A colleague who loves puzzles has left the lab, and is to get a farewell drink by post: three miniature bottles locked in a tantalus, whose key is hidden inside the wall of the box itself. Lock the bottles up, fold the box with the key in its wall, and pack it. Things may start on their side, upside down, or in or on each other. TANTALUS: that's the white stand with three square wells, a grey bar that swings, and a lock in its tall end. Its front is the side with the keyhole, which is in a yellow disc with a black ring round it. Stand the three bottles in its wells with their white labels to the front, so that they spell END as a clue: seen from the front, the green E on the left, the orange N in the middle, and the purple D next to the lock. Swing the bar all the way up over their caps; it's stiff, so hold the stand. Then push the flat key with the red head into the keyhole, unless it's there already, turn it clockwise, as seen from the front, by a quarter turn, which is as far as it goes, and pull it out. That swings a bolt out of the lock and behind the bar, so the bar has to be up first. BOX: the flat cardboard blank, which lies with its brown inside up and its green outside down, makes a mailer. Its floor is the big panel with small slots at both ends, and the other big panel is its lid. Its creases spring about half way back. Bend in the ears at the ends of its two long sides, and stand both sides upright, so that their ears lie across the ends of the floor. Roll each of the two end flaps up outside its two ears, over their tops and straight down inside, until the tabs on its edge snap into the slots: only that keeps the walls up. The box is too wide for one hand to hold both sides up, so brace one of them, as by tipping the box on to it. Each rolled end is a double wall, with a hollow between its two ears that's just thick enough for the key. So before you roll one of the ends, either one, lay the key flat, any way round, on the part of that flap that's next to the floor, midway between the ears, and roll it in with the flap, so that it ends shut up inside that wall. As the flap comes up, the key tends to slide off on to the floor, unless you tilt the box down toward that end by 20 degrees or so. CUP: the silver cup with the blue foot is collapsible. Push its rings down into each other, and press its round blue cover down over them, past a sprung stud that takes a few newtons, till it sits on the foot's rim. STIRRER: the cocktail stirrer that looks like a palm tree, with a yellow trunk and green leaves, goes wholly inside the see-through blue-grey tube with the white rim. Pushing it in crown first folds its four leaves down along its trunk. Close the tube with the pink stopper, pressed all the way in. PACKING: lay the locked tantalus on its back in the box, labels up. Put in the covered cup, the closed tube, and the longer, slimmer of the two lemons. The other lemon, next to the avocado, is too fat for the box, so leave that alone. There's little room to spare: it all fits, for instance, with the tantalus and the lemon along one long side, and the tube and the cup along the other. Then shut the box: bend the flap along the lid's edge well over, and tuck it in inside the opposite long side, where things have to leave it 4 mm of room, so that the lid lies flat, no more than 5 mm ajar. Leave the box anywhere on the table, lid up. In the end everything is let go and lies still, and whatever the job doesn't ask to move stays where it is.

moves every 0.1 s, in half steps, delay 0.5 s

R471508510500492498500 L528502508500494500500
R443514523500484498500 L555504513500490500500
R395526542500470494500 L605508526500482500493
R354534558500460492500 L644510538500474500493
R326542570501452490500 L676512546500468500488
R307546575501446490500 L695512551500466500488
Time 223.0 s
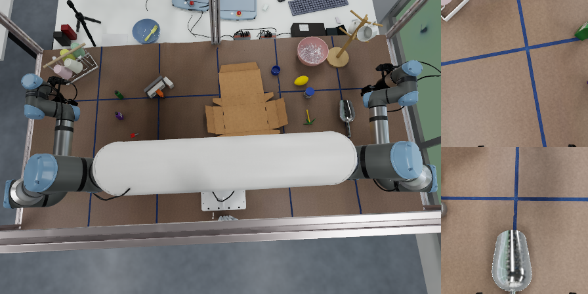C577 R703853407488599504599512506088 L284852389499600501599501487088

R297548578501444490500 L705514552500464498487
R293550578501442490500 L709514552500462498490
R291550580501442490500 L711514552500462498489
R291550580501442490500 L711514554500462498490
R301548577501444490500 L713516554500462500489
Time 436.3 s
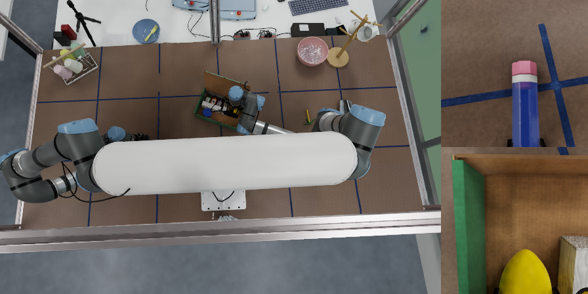C577 R520900408505599513406500535057 L382906343526596497488500401030

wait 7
R500470496 L498472498
R498440492 L498444498
R499406486 L498408500
R499384484 L496378500
R505388478498510504500 L508370502
R511400475494518508500 L518368505
R520418471489532515500 L539384512
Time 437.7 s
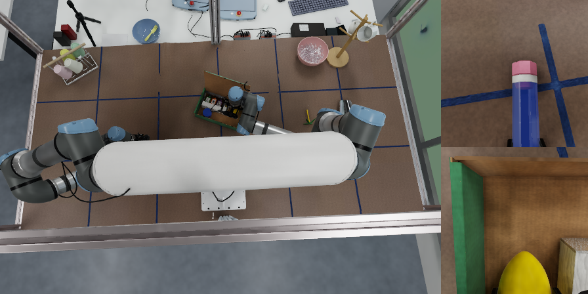C577 R519900408505599513406500535058 L382905343526596497488500401030

R528436468485544521500 L557398519
R541442456480562529500 L590420529
R551442447476576537500 L618438539500498500490
R558438439471588542495 L653452551
R564434434469596546495 L675462558500496500490
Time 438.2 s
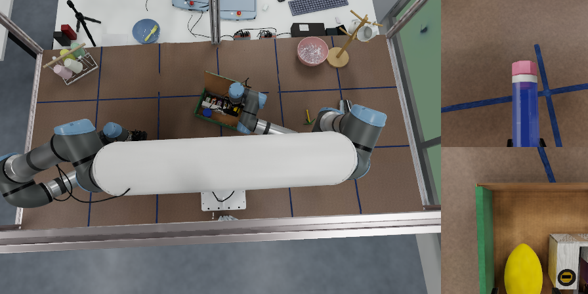C577 R519885405504599512407499538058 L383889344526596497488500401030

R568432430467600548494 L691468563
R568430428467602550490 L701472566
R568432428467600548500 L707474566500496500490
R566434432467598548500 L709474566
R553444443471584542500 L709474566500496500490
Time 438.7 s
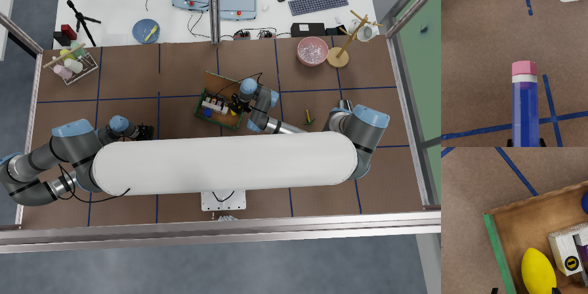C577 R526876398490599502425491566058 L397878349526597497489500401030

R541452454476572537500 L707476566
R526462463480558529500 L706476568500496500490
R514470473485546523500 L706476568
R491478479489532515500 L706476568500496502490
R471484484493520510500 L706476568500496502490
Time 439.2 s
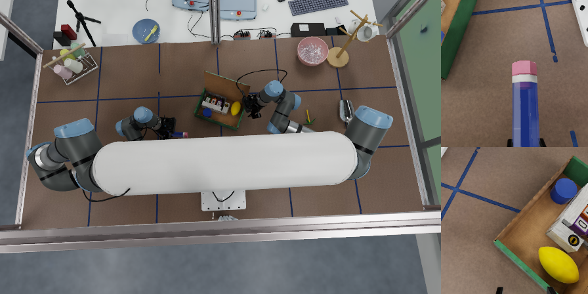C577 R535866387465594498471491595049 L427875359526596498490500400030

R455488489496510506500 L706476568
R446492495 L706476568500496500490
R454494497 L693478563
R468498500 L677480558500496500490
R480500501 L640484544
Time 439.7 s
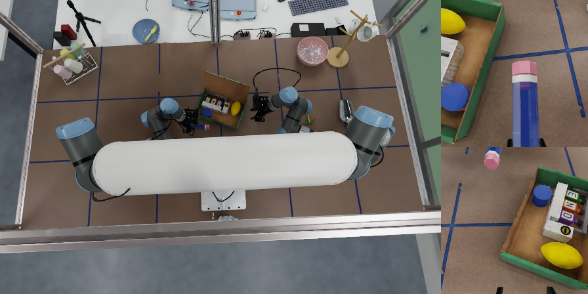C577 R539861382451587502501499600048 L459872369526596498492500400030

R490502501 L608486534
R494502502 L569490522
L539494512
L520496507
L508498502
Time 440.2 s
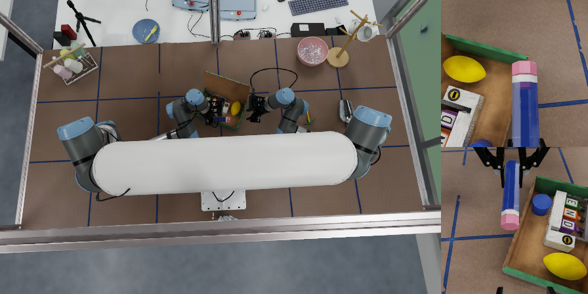C577 R533860381450586502504501600048 L488869379526596499494500400030

hold
hold
hold
hold
hold
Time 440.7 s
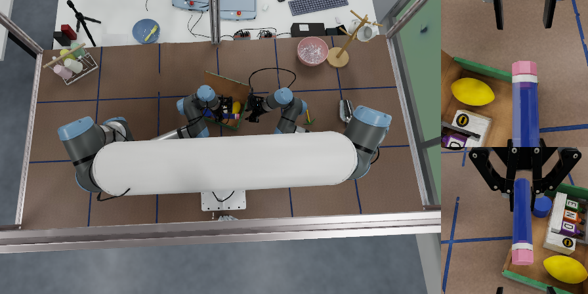C577 R531860381450586502505501600048 L499867382526597499495500400029

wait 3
R478506501
R458516502
R444526503
R436536502
R444540501
R450540501
R466532500
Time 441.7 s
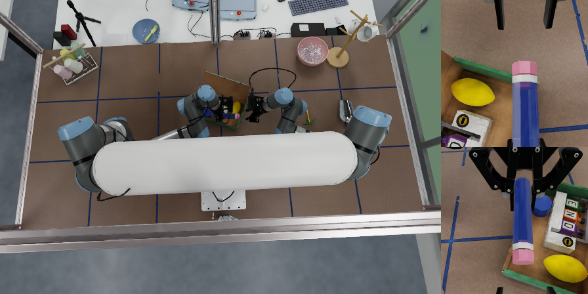C577 R531860381450586502505500600048 L499867382526597499495500400029

R476522499
R486514499500500500460
R492508498500500500460
R494506498500500500460
R496504498
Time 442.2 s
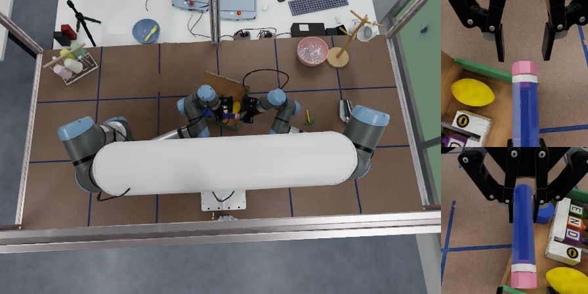C577 R524864381450586502505500600048 L499867382526597499495500400029

R498504500500500500467
R498502500500500498471
R498502500500500500471
R500500500500500500471
hold
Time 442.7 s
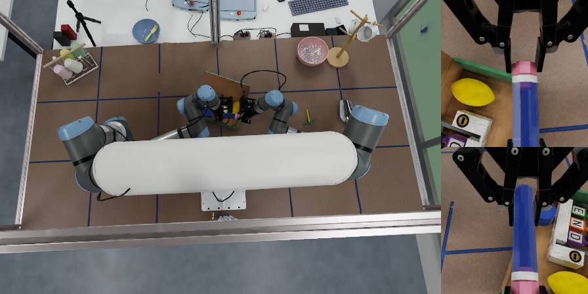C577 R522866381450586502504500600031 L499867382526597499495500400029

hold
hold
hold
hold
hold
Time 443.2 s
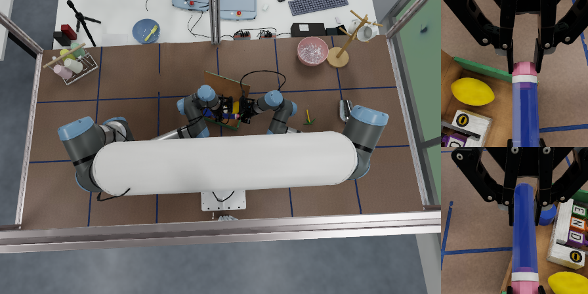C577 R521867381450586502505500600028 L499867382526597499495500400029

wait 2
R506498498
R514498499
R520498499
R526498498
R534498498
R538498498
R548498499
R556496499
R548496501
R536496500
R522496501
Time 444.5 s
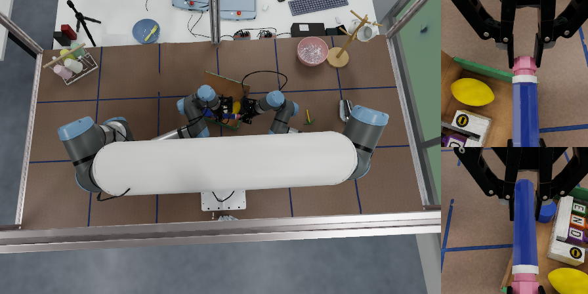C577 R524867381450586502505500600028 L499867382526597499495500400029

R512496501
R508496502
R506496502
R504496502
R504498502
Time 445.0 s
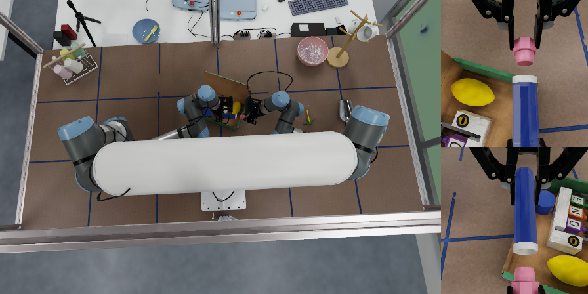C577 R530867381450586502505500600028 L499867382526597499495500400029

R502498500
hold
hold
hold
hold
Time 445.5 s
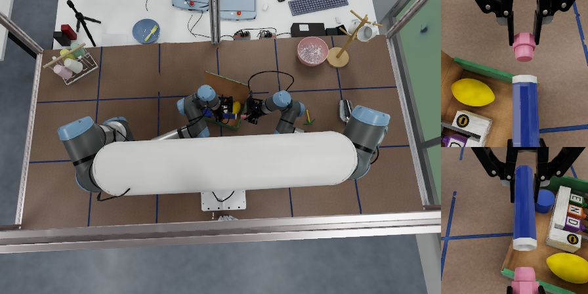C577 R531867381450586502505500600028 L499867382526597499495500400029

R526512504500498498490
R552522507500494498490
R599538514500486500490
R639554520500480500490
R669566524500476500490
R687572525500474500490
R697574525500472500490
R701576526500472500490
R689576525500472498490
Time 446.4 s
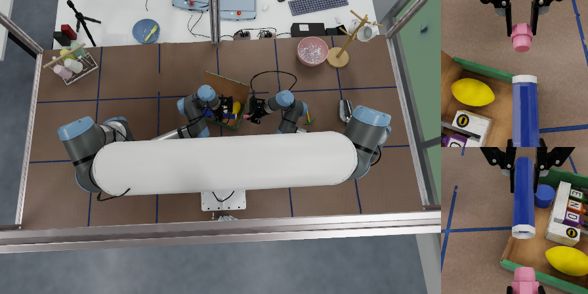C577 R537869381450586501502500600028 L499867382526597499495500400029

R675576522500474498490
R645576518500480500490
R617576515500488500490
R586588511500494500490
R564598508
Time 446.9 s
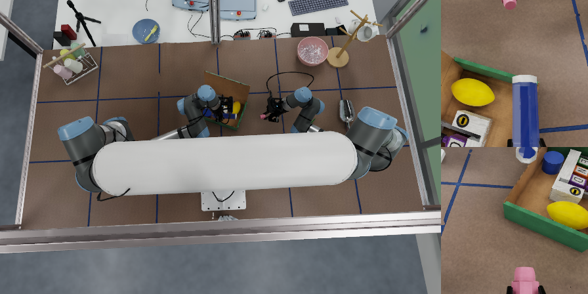C577 R564879385450586494488500599028 L499867382526597499495500400029

R540596504
R522592501
R510574501
R504556500
R502536500
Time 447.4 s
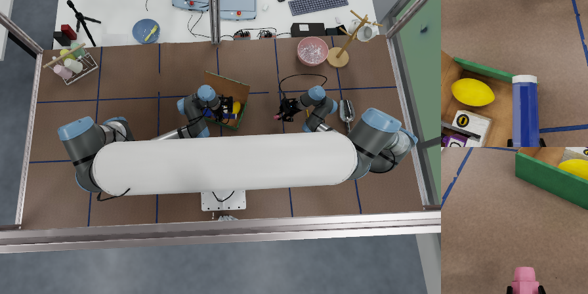C577 R584891388451587490479500598028 L499867382526597499495500400029

R500522500
R500512498500500500517
R498508498500500500517
R498504498500500500517
R498502500500500500517
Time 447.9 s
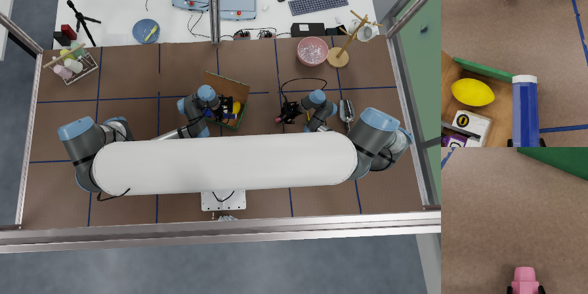C577 R588903389451587490479500598028 L499867382526597499495500400029

R500500500500500500511
hold
hold
hold
hold
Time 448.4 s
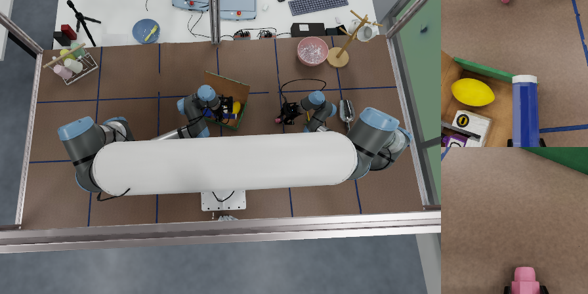C577 R588905389451587490479500598040 L499867382526597499495500400029

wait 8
R514474503
R528448508
R541420512
R551400517
R555406521
R557420525
R556444529491518489500
R558462531481534479500
R560478534470558466500
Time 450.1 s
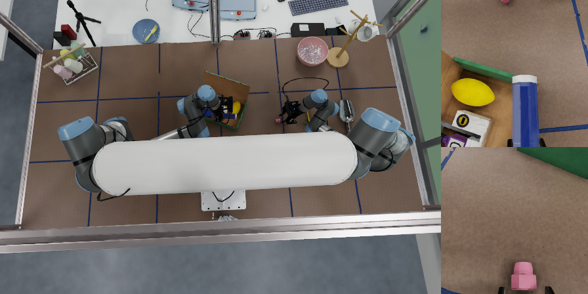C577 R591900389451587490479500598045 L499867382526597499495500400029

R562488534463574456500
R566496536457586449500
R570500538455592445500
R574502542453594443495
R576504544453596441495
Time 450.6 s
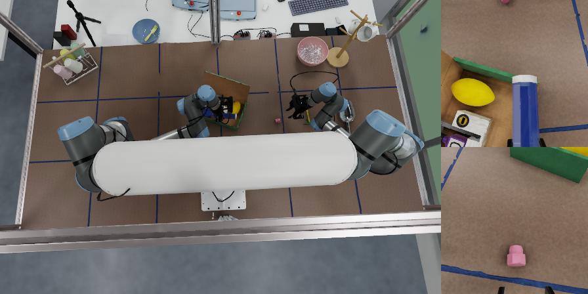C577 R600889393454588490485504599045 L499867382526597499495500400029

R578504545453596441493
R580504545453598441490
R580504545453598441500
R582504543453598441500
R580504545451598441500
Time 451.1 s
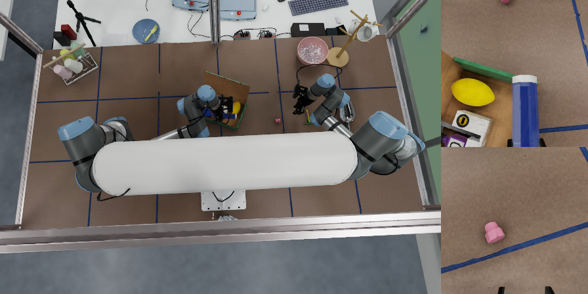C577 R610889399473595485531523592045 L499867382526597499495500400029

R580502545451598441500
R574502542453592443500
R568500540457588447500
R554500531464572458500
R543500527472556466500
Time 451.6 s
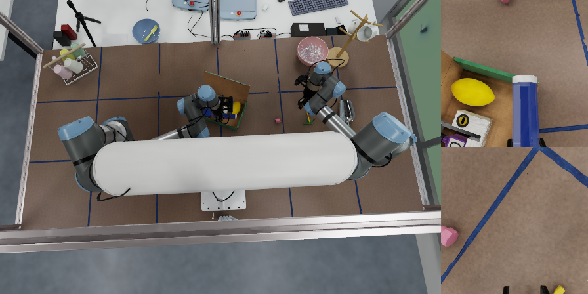C577 R622890406491595470578525557035 L499867382526597499495500400029

R527498518481538477500
R515498511489522485500
R506498506494512492500
R502500504498506496500
hold
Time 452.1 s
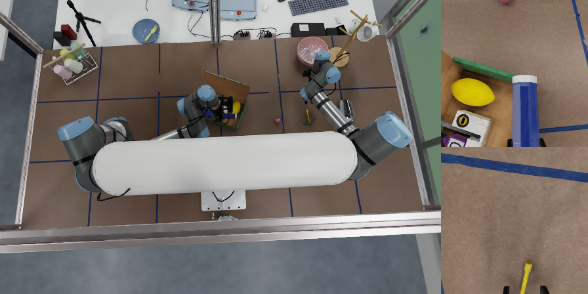C577 R633890412499587451599508511035 L499867382526597499495500400029

hold
hold
hold
hold
hold
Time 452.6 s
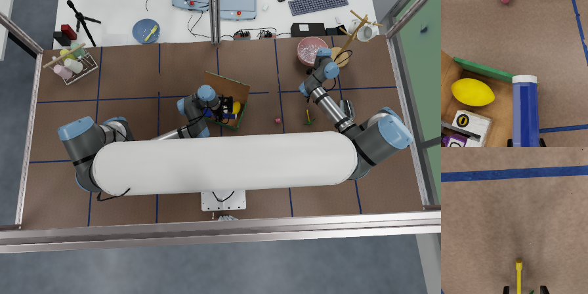C577 R636890413499584446600501498035 L499867382526597499495500400029

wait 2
R497526482500498500494
R494552464500496500494
R491576447500494500490
R490592435500494500490
R491584445
R495572456
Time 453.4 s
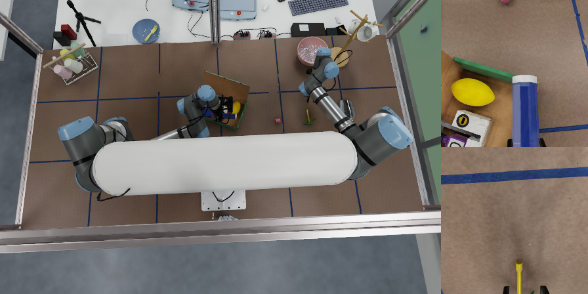C577 R636890413499584446600500498035 L499867382526597499495500400029

R496550470
R499532480
R501520488498500500474
R500512492498500500474
R500508494498500500474
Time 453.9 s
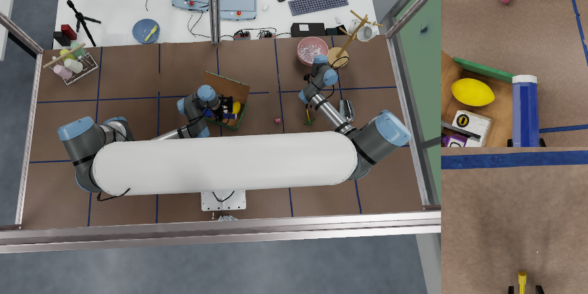C577 R634900407500584446600500500025 L499867382526597499495500400029

R500504496
R500502496500500500490
R500496498500500500491
R500496498500500500491
R500496498500500500491
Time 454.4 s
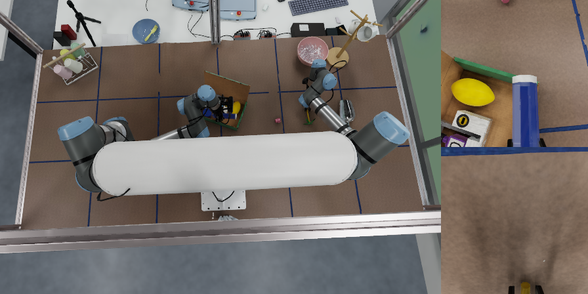C577 R634905405500584446600500501017 L499867382526597499495500400029

hold
hold
hold
hold
hold
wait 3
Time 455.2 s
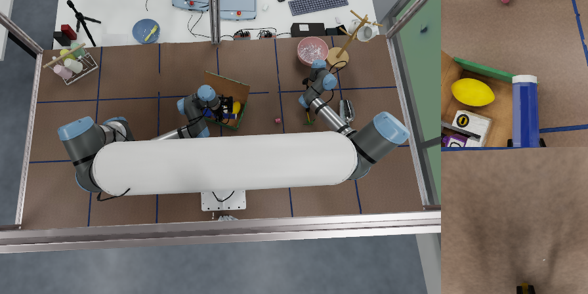C577 R634905404500584446600500501009 L499867382526597499495500400029

R502474502
R500446502
R496406500
R492374498
R486358493
R480350491
R465364484
R449378481504500500491
R417402473526500502491
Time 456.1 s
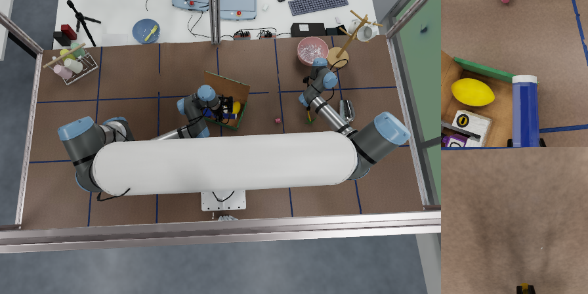C577 R634899405500584446600500501009 L499867382526597499495500400029

R390422468546500501491
R356442454568500502491
R325458444582500501491
R311466439584504503491
R303470436584510505491
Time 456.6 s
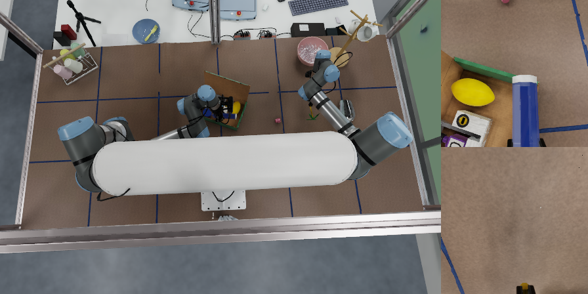C577 R630879403500585447600500501009 L499867382526597499495500400029

R325472444558540505491
R347476449533568510491
R368480456511592515491
R384486459497606516491
R394488462489614517491
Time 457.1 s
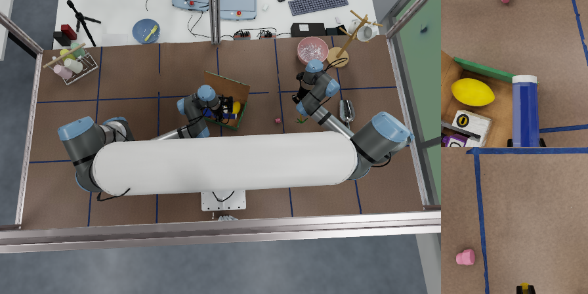C577 R610871397502597477600498501009 L499867382526597499495500400029

R396488462485618519491
R398490464483618519491
R398490464481620521491
R398490464481620521491
R398490464481620521491
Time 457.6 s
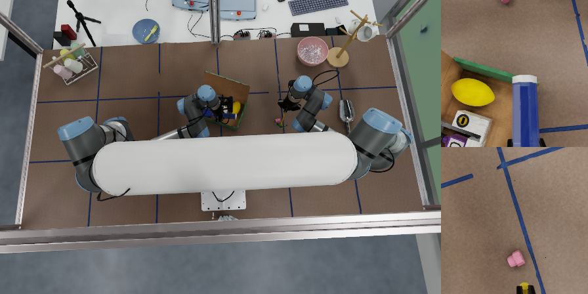C577 R588868390494600496594504467009 L499867382526597499495500400029

R402490466481620521491
R404490468481620519491
R393492474483598517491
R385494477487576513491
R391494486491548510491
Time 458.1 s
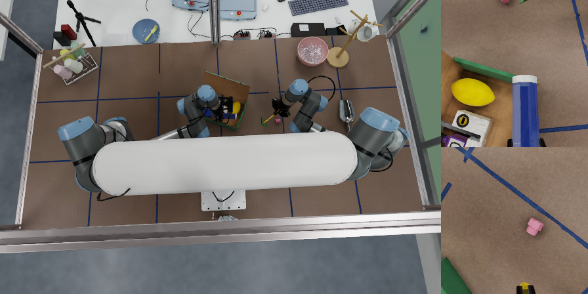C577 R573866385482598496556507418009 L499867382526597499495500400029

R402496490496528506491
R430498494498514504491
R456502495498508500491
R476502497
R486502497
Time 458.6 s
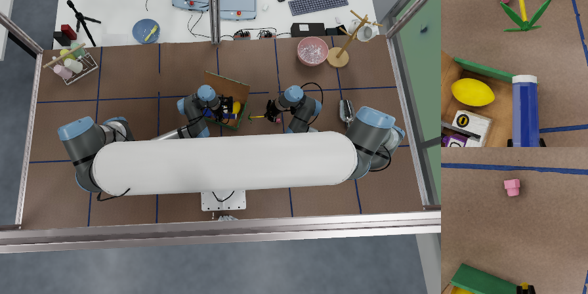C577 R558865381472596501504502400009 L499867382526597499495500400029

R492502498
R496502498
R496502498
hold
hold
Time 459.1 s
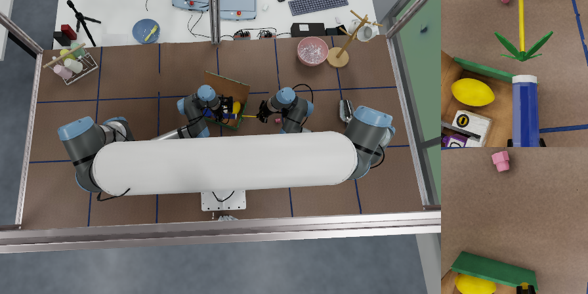C577 R549864381470595502495501400009 L499867382526597499495500400029

hold
hold
hold
R492502500500500504491
R480506499
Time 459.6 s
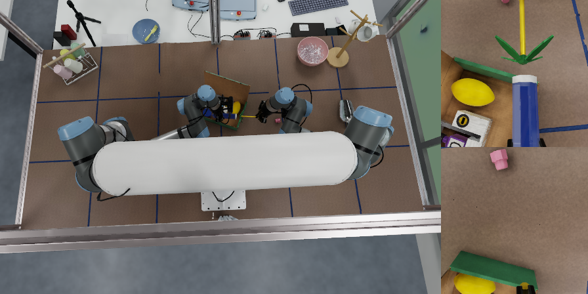C577 R548864381470596502494500400009 L499867382526597499495500400029

R472506498
R466504498
R464502500
R464500502
R462500502
R460500502
R444500503
R428498504
R416500505
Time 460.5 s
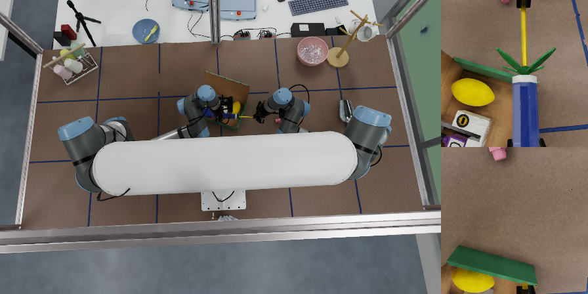C577 R544865380469595502494500400009 L499867382526597499495500400029

R406500505
R410500505
R416500503
R440498503500500502523
R460498502500500502523
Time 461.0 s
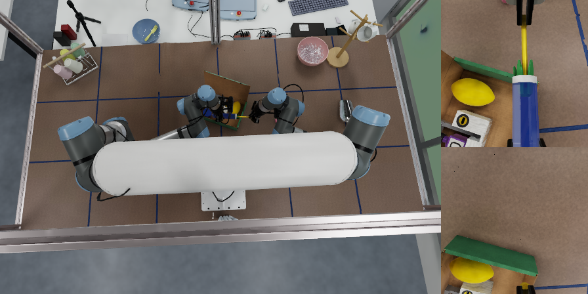C577 R537865381469595502494500400009 L499867382526597499495500400029

R478498501500500502523
R490500501500500500523
R494500500500500500512
hold
hold
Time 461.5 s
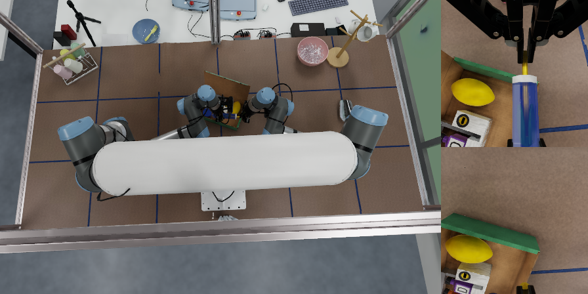C577 R524865381469595502494500400009 L499867382526597499495500400029

hold
hold
hold
hold
hold
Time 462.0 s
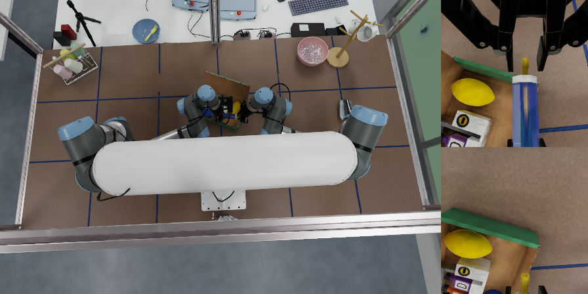C577 R522865381468595502494500400032 L499867382526597499495500400029

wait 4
R520486499
R540470498
R552466499500496500500
R560466501502492498500
R554476501502482494500
R548486503504472492500
R546496503507458488500
R544504505507448484500
R552512507511430479500
R560518507511414475500
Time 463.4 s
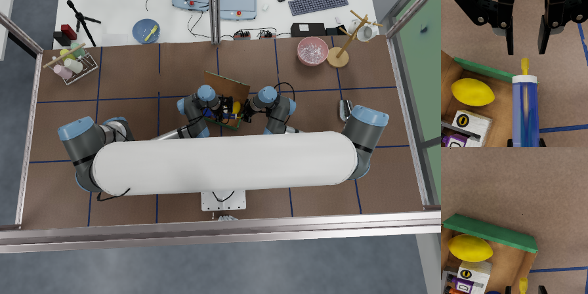C577 R527862381469595501496500400032 L499867382526597499495500400029

R568520510514402471500
R574524510514394469500
R579526513516390467500
R581528515516388467500
R579528515513386475500
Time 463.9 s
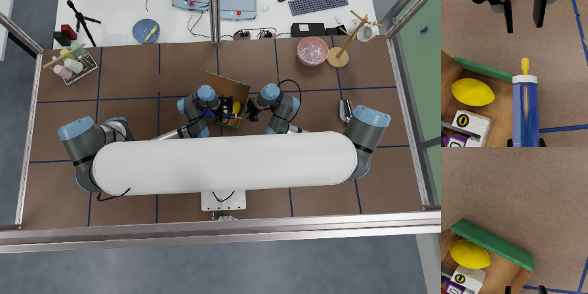C577 R534862381476597498518503402032 L499867382526597499495500400029

R576528510511384483500
R576528510507382488500
R576528510504380494500
R576528510502380496500
R575528512502380498500
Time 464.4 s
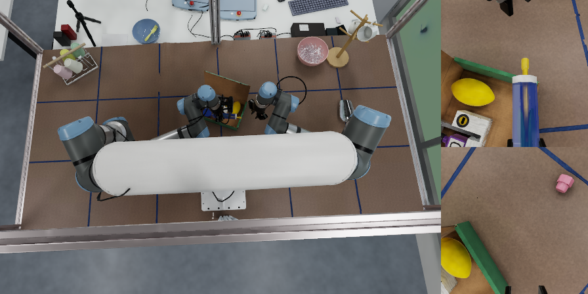C577 R546866383493600498567503426032 L499867382526597499495500400029

R575528512500380500500
R575528512500380500500
R575528512500380500500
R575530512500380500500
R575530512504382506500
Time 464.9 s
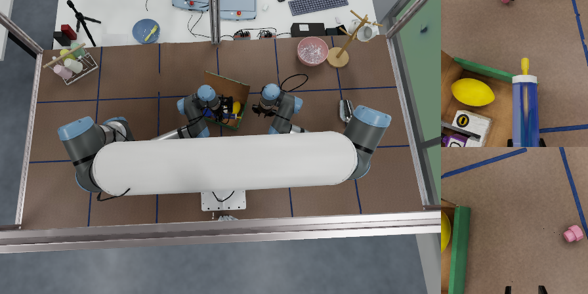C577 R557870384500600500598500478032 L499867382526597499495500400029

R573530512505384510500
R573530512511388523507
R573528512514390535507
R573528512518392543512
R572526510517394549512
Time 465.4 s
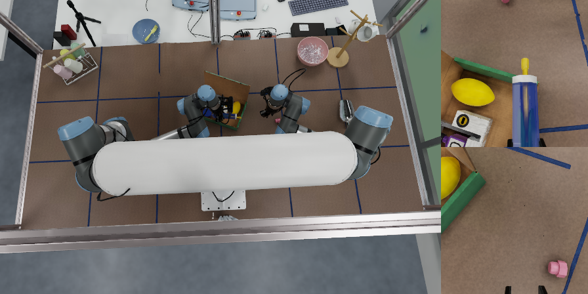C577 R568875386500600500592500540032 L499867382526597499495500400029

R570526508519394553510
R568524508519394553510
R562522506519396555510
R560522503519396553509
R562530504514418543506
